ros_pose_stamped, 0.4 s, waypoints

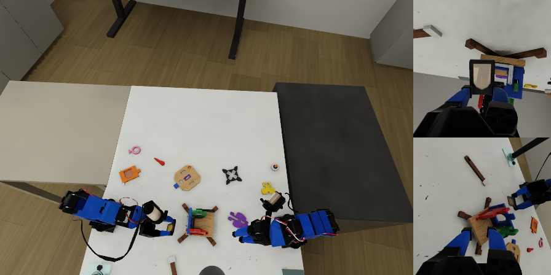R -38 -125 150, -17 73 -66, 39 67 63, 24. L -24 85 86, -12 -83 -55, 99 -3 -16, 30. Camera -90 -19 824, 47 2 -88, 8 -100 2
right_pose: {position: {x: -0.0377, y: -0.1251, z: 0.1502}, orientation: {x: -0.149, y: -0.899, z: -0.380, w: 0.160}}
right_gripper: {position: 0.0237}
left_pose: {position: {x: -0.0236, y: 0.0852, z: 0.0863}, orientation: {x: 0.606, y: 0.639, z: -0.387, w: 0.275}}
left_gripper: {position: 0.0297}

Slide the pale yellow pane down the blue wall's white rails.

right_pose: {position: {x: -0.0377, y: -0.1251, z: 0.1502}, orientation: {x: -0.149, y: -0.898, z: -0.381, w: 0.161}}
right_gripper: {position: 0.0240}
left_pose: {position: {x: -0.0053, y: 0.0630, z: 0.1060}, orientation: {x: 0.536, y: 0.530, z: -0.493, w: 0.436}}
left_gripper: {position: 0.0000}
